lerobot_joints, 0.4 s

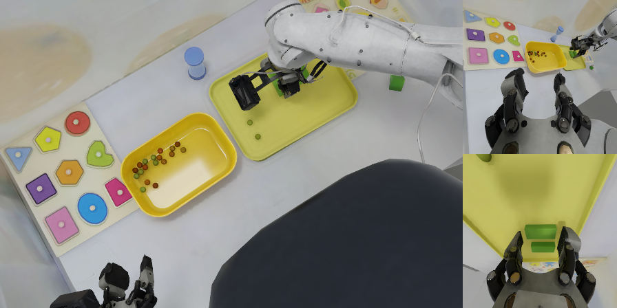R joints -19 -45 2 -79 -38 -41 63, 431 -266 19, 0 0 -100, 99 -11 0, 73. L joints 108 -2 -42 -138 11 16 37, 254 191 181, 78 -48 -39, -29 -84 46, 54. Camera 191 24 1025, 16 -10 -98, -55 -84 0
{"right_j1.pos": -19.5, "right_j2.pos": -45.4, "right_j3.pos": 1.8, "right_j4.pos": -78.5, "right_j5.pos": -37.7, "right_j6.pos": -41.4, "right_j7.pos": 63.3, "right_grip.pos": 61, "left_j1.pos": 107.6, "left_j2.pos": -1.5, "left_j3.pos": -42.0, "left_j4.pos": -138.3, "left_j5.pos": 10.6, "left_j6.pos": 15.7, "left_j7.pos": 37.5, "left_grip.pos": 45}

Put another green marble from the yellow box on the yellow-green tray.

{"right_j1.pos": -17.4, "right_j2.pos": -42.4, "right_j3.pos": 2.8, "right_j4.pos": -87.3, "right_j5.pos": -35.0, "right_j6.pos": -35.6, "right_j7.pos": 68.4, "right_grip.pos": 62, "left_j1.pos": 110.1, "left_j2.pos": -0.9, "left_j3.pos": -39.6, "left_j4.pos": -139.9, "left_j5.pos": 14.5, "left_j6.pos": 28.8, "left_j7.pos": 43.2, "left_grip.pos": 45}
